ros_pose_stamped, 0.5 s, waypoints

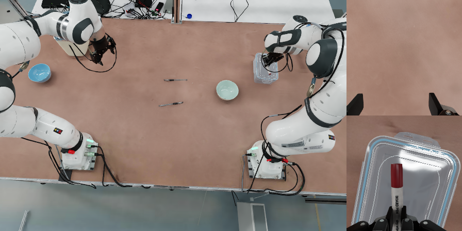R 554 -585 89, 0 0 -100, 17 -99 0, 15. L 421 366 258, 0 0 -100, 84 -54 0, 89. Camera -249 -24 1133, 38 2 -93, 5 -100 0
right_pose: {position: {x: 0.5536, y: -0.5853, z: 0.0890}, orientation: {x: -0.996, y: -0.085, z: 0.001, w: 0.001}}
right_gripper: {position: 0.0147}
left_pose: {position: {x: 0.4212, y: 0.3659, z: 0.2581}, orientation: {x: -0.878, y: -0.479, z: -0.001, w: 0.001}}
left_gripper: {position: 0.0888}

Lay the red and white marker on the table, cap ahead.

right_pose: {position: {x: 0.5536, y: -0.5853, z: 0.1240}, orientation: {x: -0.996, y: -0.089, z: 0.001, w: -0.001}}
right_gripper: {position: 0.0004}
left_pose: {position: {x: 0.4217, y: 0.3659, z: 0.2580}, orientation: {x: -0.877, y: -0.481, z: -0.001, w: 0.003}}
